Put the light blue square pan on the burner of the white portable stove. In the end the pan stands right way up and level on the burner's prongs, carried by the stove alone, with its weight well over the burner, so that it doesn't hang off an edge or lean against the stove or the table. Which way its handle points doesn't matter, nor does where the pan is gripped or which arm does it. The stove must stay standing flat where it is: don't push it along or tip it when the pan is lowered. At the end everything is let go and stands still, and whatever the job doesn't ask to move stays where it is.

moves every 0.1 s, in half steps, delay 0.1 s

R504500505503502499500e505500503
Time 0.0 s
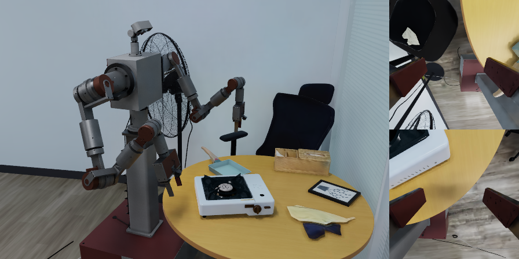C520 R478697594528596493466503406085e403685602 L567695783499600498467498406084e513672810

R518504524509506501500e517500511
R535508545515510503500e534500521
R548508564521514502500e549498531
R562506583525518502500e560496541
R569502601527518506500e572490547
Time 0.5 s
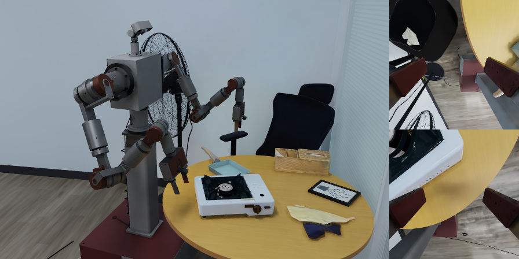C520 R486699604527596502456514411085e411684607 L567695783499600498467498406084e513672810

R574496616528520509500e580484552
R576490627528520512500e584478557
R572482636524520514500e584472562
R565478639520520516500e583468563
R558472639518518517500e577462565
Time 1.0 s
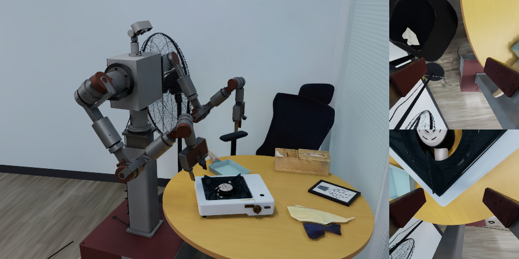C520 R506697636519596521436528428085e432679621 L567695783499600498467498406084e513672810

R546470635515516517500e571460563
R535470626510514517500e562460559
R527470613506512516500e554460556
R518472597503512514500e544462549
R511478580500510510500e533468540
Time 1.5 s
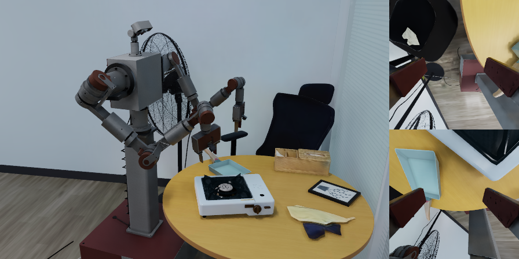C520 R516689669508596528421523443085e448669636 L567695783499600498467498406084e513672810

R506484559500506507500e523476530
R501490534e515484517
R500496514e507494507
R498498506
hold
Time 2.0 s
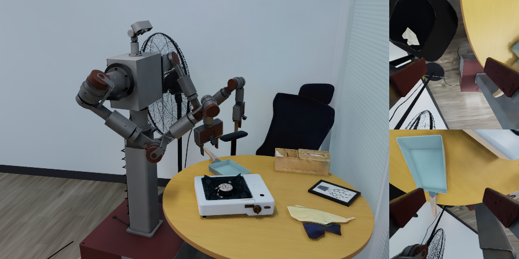C520 R518687679506596528418520446085e453665641 L567695783499600498467498406084e513672810

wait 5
R507516512e498500506
R523558537501500503500e490506518
R532600563e484512530
R529622575e475516536
R519618568e476514535
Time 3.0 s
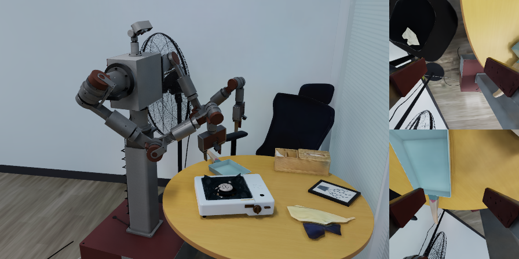C520 R523702689504596528418519447085e451666646 L567695783499600498467498406084e513672810

R507580543e483510522
R500530517e493506507
R499506504
hold
hold
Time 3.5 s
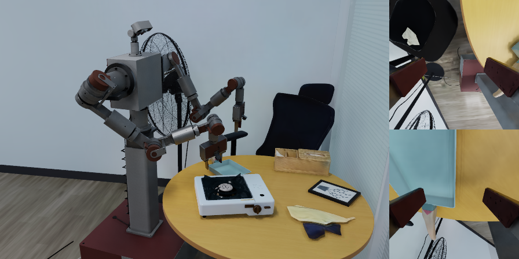C520 R525716696504596528418519446085e448668650 L567695783499600498467498406084e513672810

hold
R502510501498502499486
R502520504498502499486
R501524506500500500480
R503526507500500500483e504502481
R504526505500500500479e505502475
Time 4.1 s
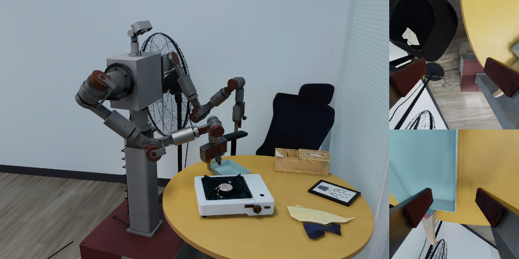C520 R525719698505596528418519447061e448668650 L567695783499600498467498406084e513672810

R504524501500500500483
R503524502500502500484
R502524504500500500489
R502520504500500500489
R502518504500500500491e505500482
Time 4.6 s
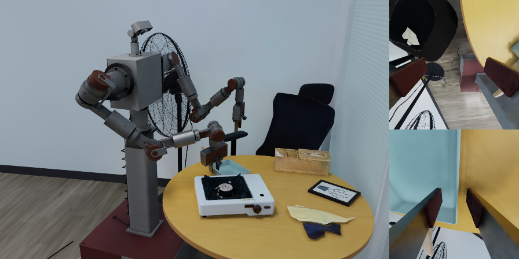C520 R527725698505596528417519447035e448669648 L567695783499600498467498406084e513672810

R501510503500500500471e506500480
R501502496498500499473
R500500500500500500492
hold
hold
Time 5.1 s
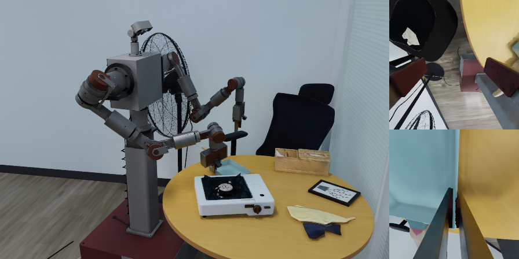C520 R526728699505596527417519447003e449668646 L567695783499600498467498406084e513672810

hold
R500488500
R500478500
R500462500
R500450500
R502434501e523482480
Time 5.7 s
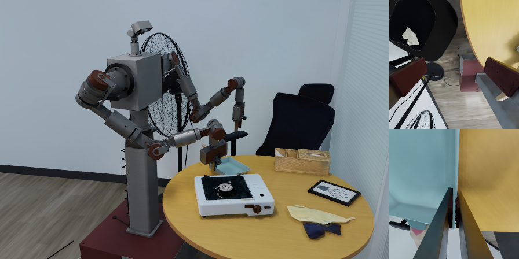C520 R526724699504596527417519447003e450668646 L567695783499600498467498406084e513672810

R502420501e530476477
R504410498
R501406498
R503412499
R502420501
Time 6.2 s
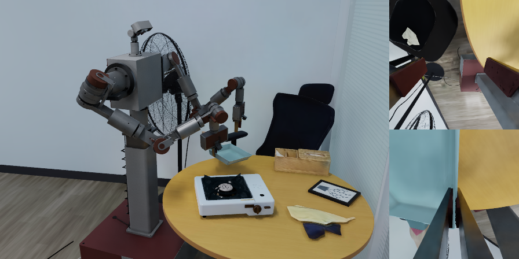C520 R526700698504596527417519447003e457661643 L567695783499600498467498406084e513672810

R500458500
R502490501e507494490
Re504498491
hold
hold
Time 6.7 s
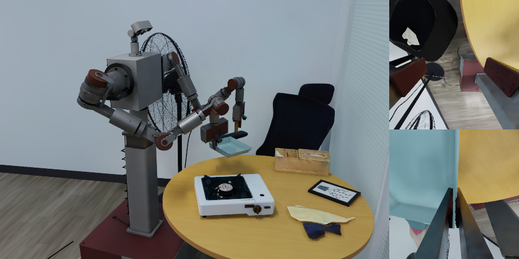C520 R526692699505596527417519447003e460658641 L567695783499600498467498406084e513672810

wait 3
R502502472500506500499e494508484
R505508397503522502499e477530441
R501514307506542502499e454550394
R482518246503554502499e430560365
R457518229499556502499e416552363
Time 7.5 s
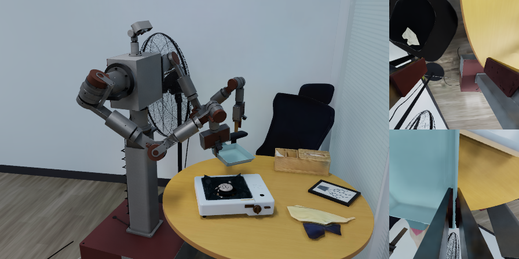C520 R527693670511595529408520467003e454664628 L567695783499600498467498406084e513672810

R445514261493550500499e417540383
R455508349493530500499e443520427
R480504440497510501499e478506473
R495502489
hold
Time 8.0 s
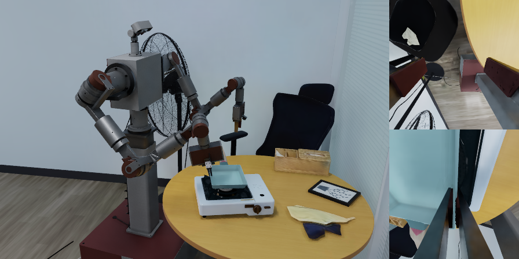C520 R517695628518596521402519496003e440672606 L567695783499600498467498406084e513672810

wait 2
R500504500
R500510500
R500512500
R500508500
R500508500
R500510500
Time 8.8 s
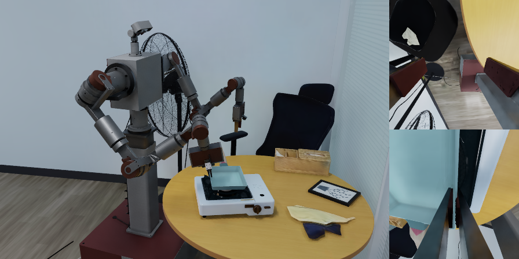C520 R517697629518596521402519495003e439673606 L567695783499600498467498406084e513672810

R500508500
R500506500
R500506500
R500506500
R500506500
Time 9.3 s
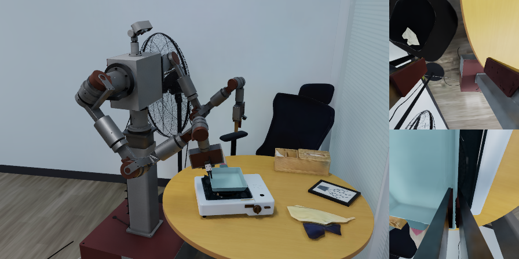C520 R517699629518596521402519495003e438673607 L567695783499600498467498406084e513672810

R500504500
R500504500
R500506500
R500506500
R498506499
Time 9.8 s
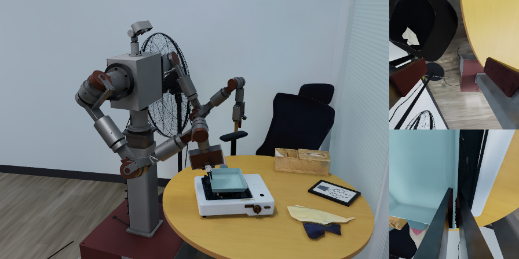C520 R517700629518596521402519495003e437674607 L567695783499600498467498406084e513672810

hold
R500504500
hold
R500504500
R500506500
